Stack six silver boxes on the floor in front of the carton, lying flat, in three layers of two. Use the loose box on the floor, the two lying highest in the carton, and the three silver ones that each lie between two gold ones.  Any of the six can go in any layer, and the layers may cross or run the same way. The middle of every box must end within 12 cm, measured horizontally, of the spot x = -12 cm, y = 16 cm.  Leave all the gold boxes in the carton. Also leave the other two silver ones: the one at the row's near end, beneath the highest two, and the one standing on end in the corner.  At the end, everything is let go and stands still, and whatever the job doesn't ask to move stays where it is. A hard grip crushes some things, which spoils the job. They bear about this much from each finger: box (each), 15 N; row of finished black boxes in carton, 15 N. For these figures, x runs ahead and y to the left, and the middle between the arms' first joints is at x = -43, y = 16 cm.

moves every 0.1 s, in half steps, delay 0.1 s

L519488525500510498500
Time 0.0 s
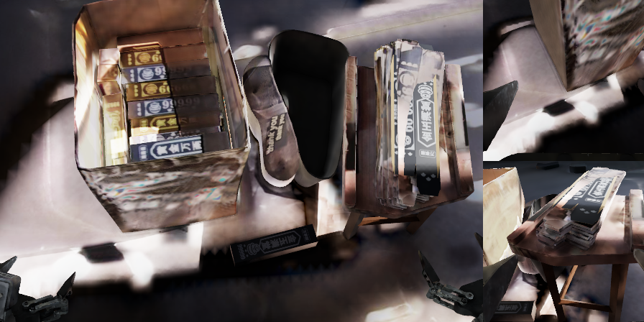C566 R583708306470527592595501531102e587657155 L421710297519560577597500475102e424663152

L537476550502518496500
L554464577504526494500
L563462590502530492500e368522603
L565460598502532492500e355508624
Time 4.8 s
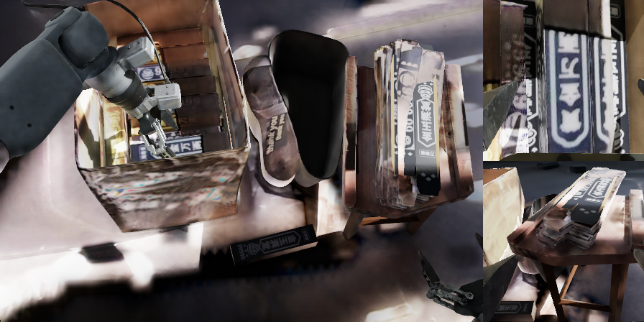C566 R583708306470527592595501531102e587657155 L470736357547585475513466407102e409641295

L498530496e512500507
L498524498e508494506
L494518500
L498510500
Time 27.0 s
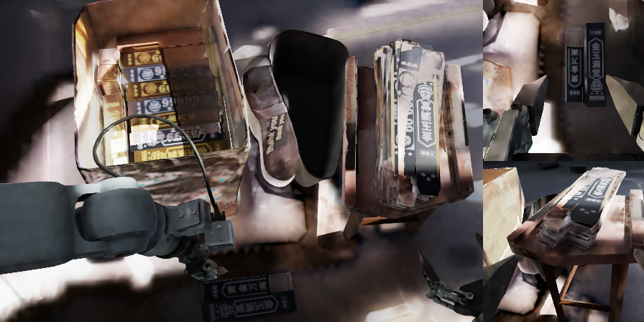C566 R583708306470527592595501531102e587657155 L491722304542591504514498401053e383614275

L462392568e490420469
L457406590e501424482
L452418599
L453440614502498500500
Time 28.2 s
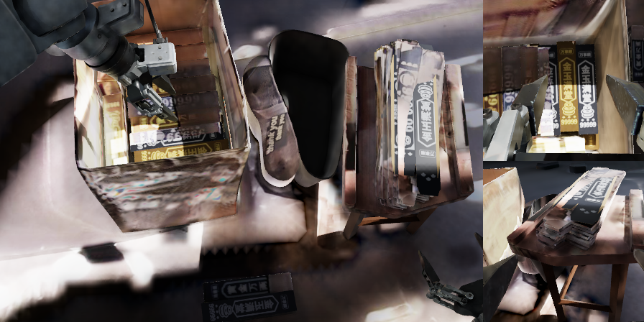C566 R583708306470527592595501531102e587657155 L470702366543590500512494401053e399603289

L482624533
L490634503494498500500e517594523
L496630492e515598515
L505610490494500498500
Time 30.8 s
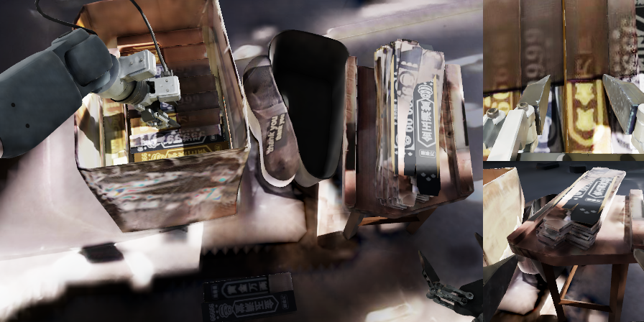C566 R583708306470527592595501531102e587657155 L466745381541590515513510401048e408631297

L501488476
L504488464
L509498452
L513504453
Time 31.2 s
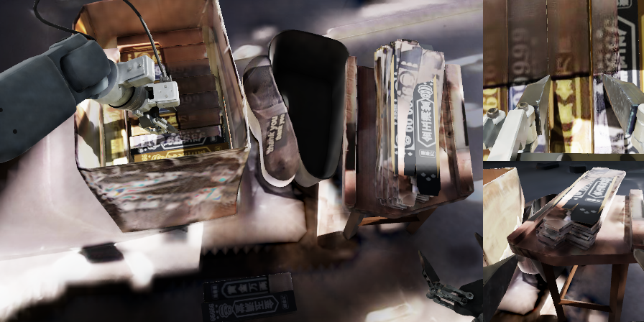C566 R583708306470527592595501531102e587657155 L466743376540590515514510401048e404629294

L510508465
L505510478e487510489
L501512490e492514494
L502516494
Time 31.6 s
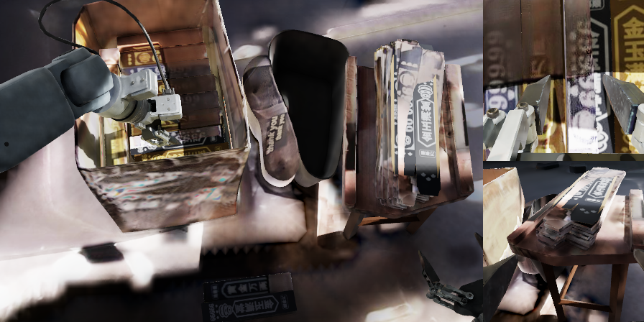C566 R583708306470527592595501531102e587657155 L467745371541590515513510401048e401629292

L502510492
L501506488
L501506482
L503506476
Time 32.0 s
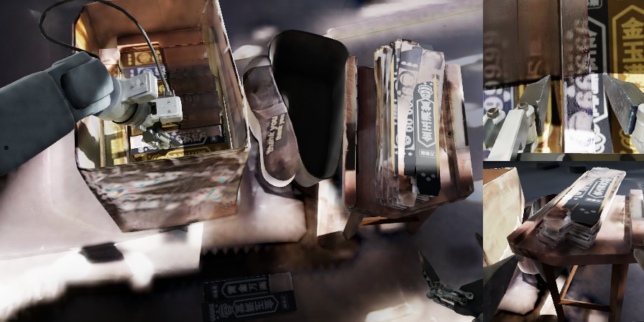C566 R583708306470527592595501531102e587657155 L467745371541590515513511401048e400629292

L501498480
L501490486
L498494498488500499500
L500500504476500497500
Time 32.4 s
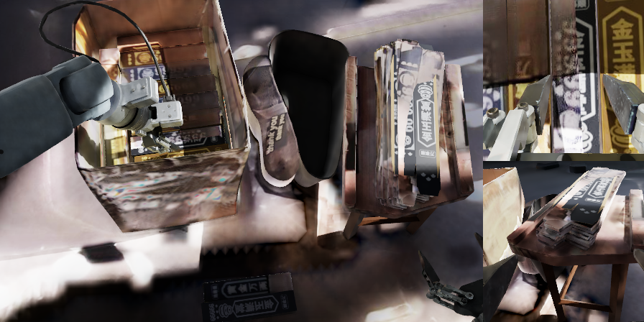C566 R583708306470527592595501531102e587657155 L468744367541590511513506401048e400629292

L497502512486498497500
L493504512
L498504502
hold
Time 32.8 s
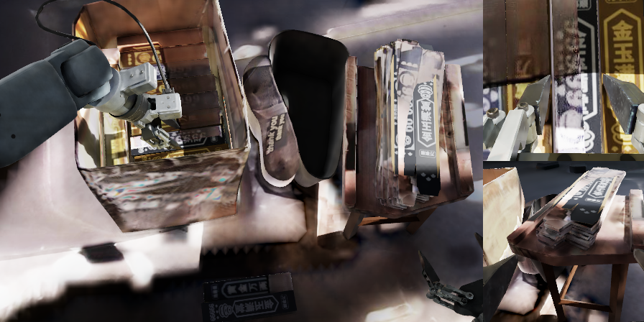C566 R583708306470527592595501531102e587657155 L467745369542591505513500401048e403630294

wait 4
L500502500
L500506500
L500508498
L500508498
L500506500
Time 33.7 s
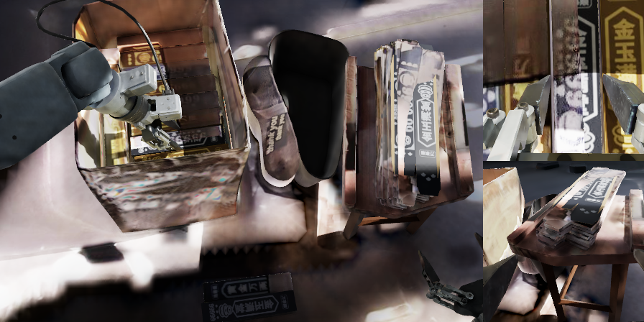C566 R583708306470527592595501531102e587657155 L467746369542590506514500401048e404631294

L500506500
L500506500
L500506500
L500506502
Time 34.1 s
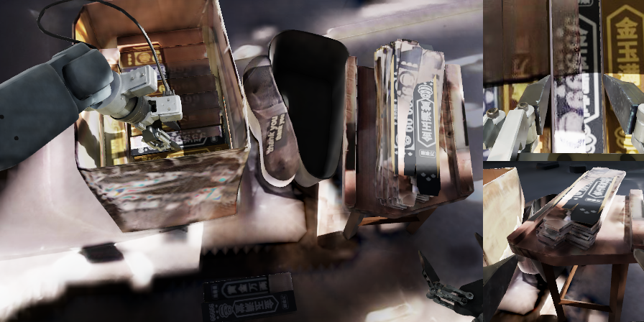C566 R583708306470527592595501531102e587657155 L468747369542590506514500401048e404631294

L500508502
L498508502
L498510500
L498510500
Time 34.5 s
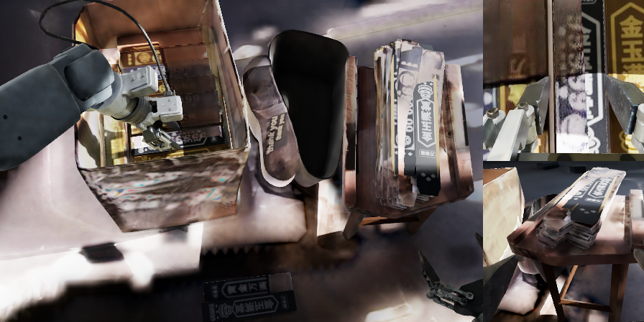C566 R583708306470527592595501531102e587657155 L467748370542590506514500401048e405632295

L498512500
L498508500
hold
hold
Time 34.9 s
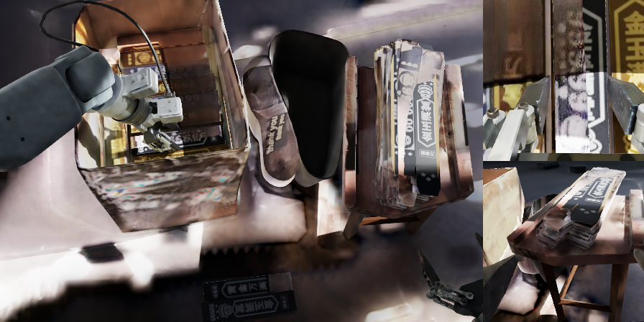C566 R583708306470527592595501531102e587657155 L467749370542590506514500401048e406633295

hold
L500500498500500502495
L500500498500500502495
L502500498500502500494
L500498502500502500494
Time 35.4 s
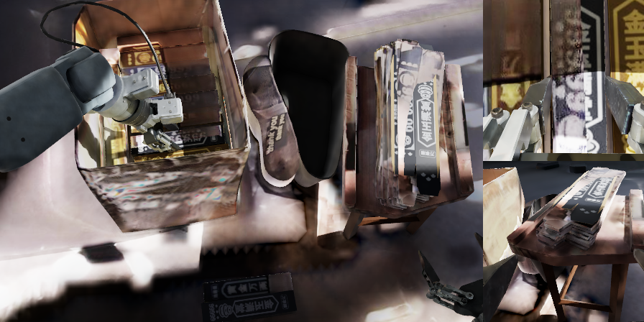C566 R583708306470527592595501531102e587657155 L468750369542590505513500401042e406633295

L498498502500500500494
L498500502500500500494
L498500500500500500495
L498500500500500500495
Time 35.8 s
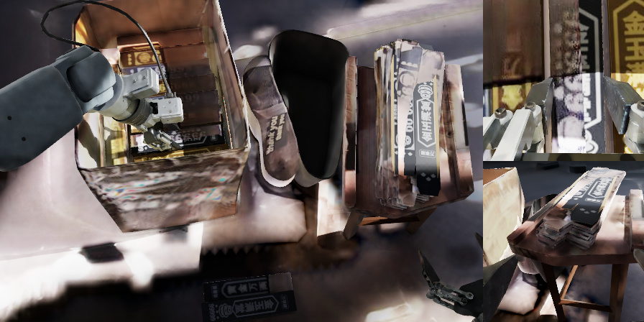C566 R583708306470527592595501531102e587657155 L468750369542591505513500401041e406633295

L500500500500500500507
hold
L498468500
L498436500
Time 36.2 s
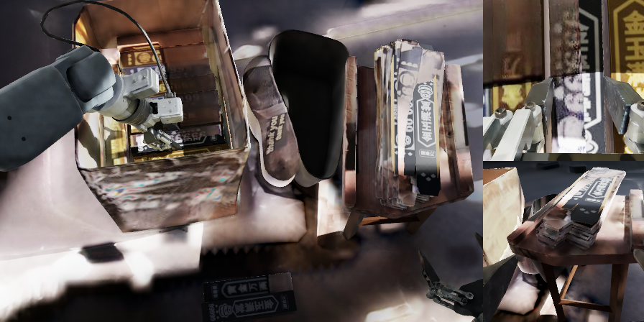C566 R583708306470527592595501531102e587657155 L467748369542591505513499401041e404631295

L502400504
L506384500
L508370498e463452474
L508366494e462456472
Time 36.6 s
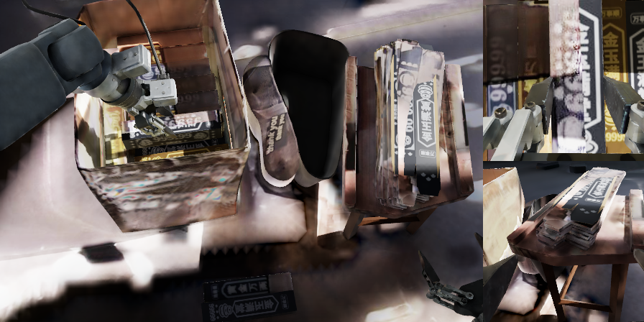C566 R583708306470527592595501531102e587657155 L466727369541591505513499401041e399621291

L517368475
L522372457
L530394426
L537412406
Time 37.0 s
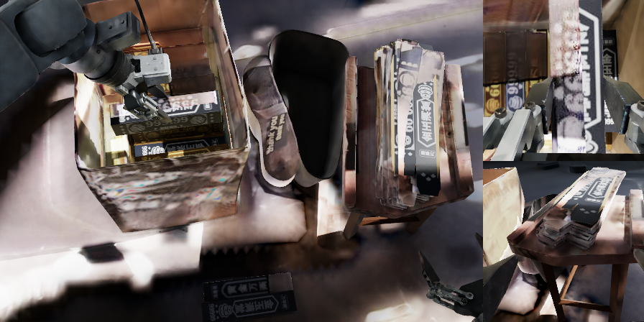C566 R583708306470527592595501531102e587657155 L468702361541591506515500401041e390612283

L543440384
L547458376
L550484369
L552500367
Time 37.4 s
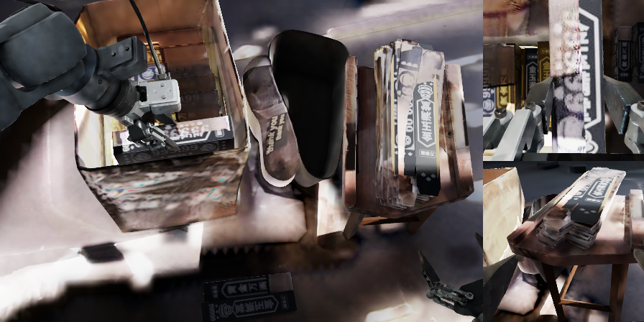C566 R583708306470527592595501531102e587657155 L476694338542591506515500401041e382608273

L553530375
L553554383e498480492
L546584402e509500515
L547600421
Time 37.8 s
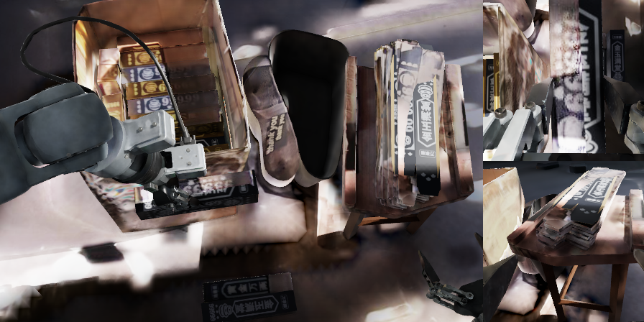C566 R583708306470527592595501531102e587657155 L486704318542590507514501401041e380609270

L546616435
L545622444
L541626454
L538626458e549556557
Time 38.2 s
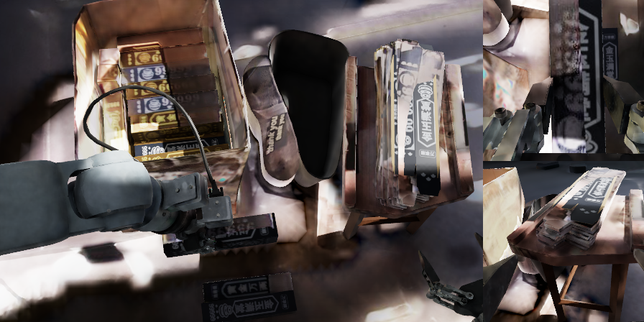C566 R583708306470527592595501531102e587657155 L495727308542590506513501401041e386619278

L536628462e553558555
L532628464
L522632471
L517634477
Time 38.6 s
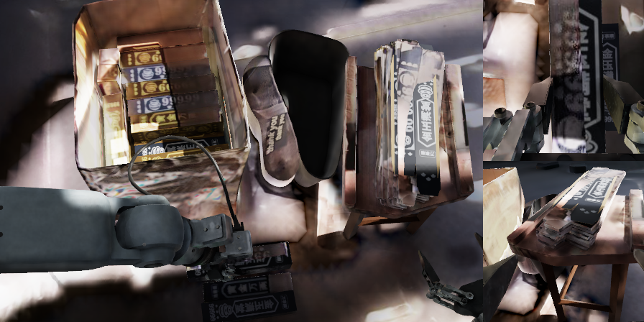C566 R583708306470527592595501531102e587657155 L502752302543590506513500401041e395632287

L507628486
L500620492
L496600500
L494584500
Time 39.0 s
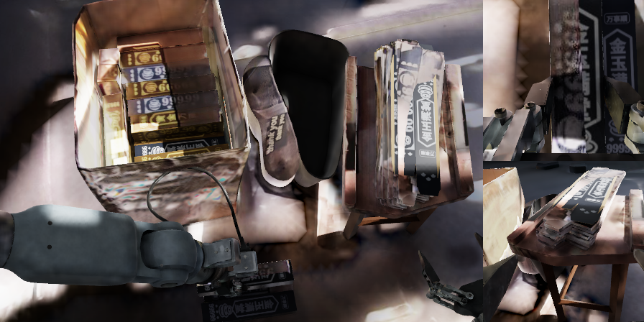C566 R583708306470527592595501531102e587657155 L503775300543590505513500401041e403645290

L496560500
L498544498
L500522498
L500508498
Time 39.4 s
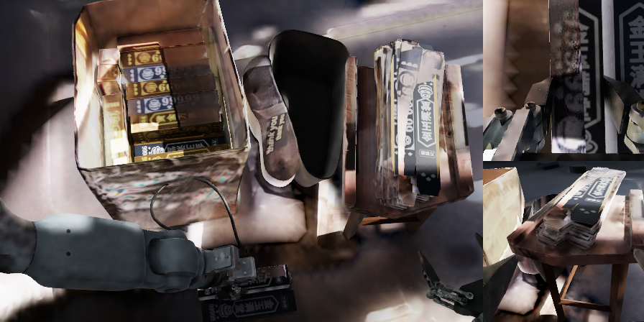C566 R583708306470527592595501531102e587657155 L503784301542591505513500401041e407651290

hold
hold
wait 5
L502500500500500500514
L502500500500500500513
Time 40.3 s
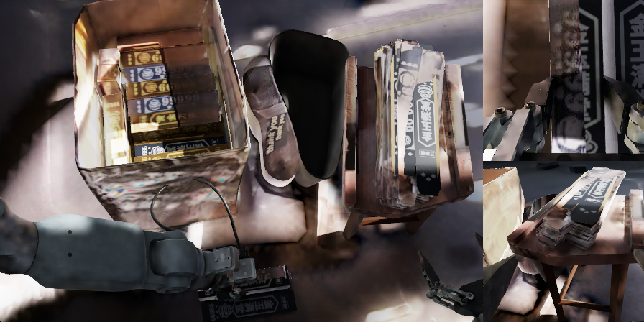C566 R583708306470527592595501531102e587657155 L503784300542591505513500401043e407651290

L500500500500500500510
hold
hold
hold
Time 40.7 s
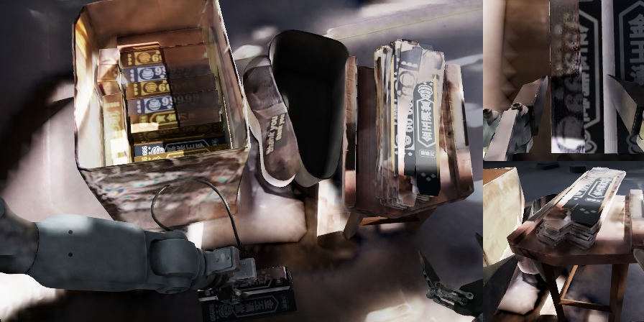C566 R583708306470527592595501531102e587657155 L503784300542591505513500401053e406650290

hold
L500466502
L500432502
L502392506
L502374504
L495364510
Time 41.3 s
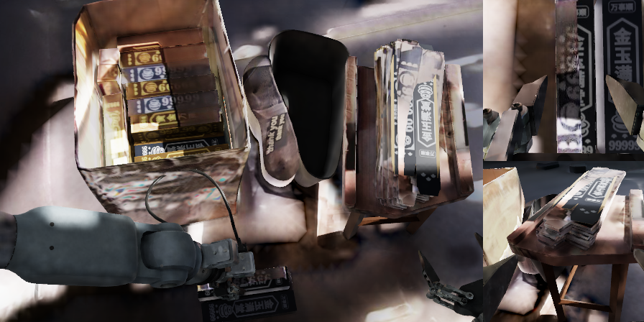C566 R583708306470527592595501531102e587657155 L501767301541591505514499401053e400640289

L489360513
L479364525
L472366530504500498500
L464368536
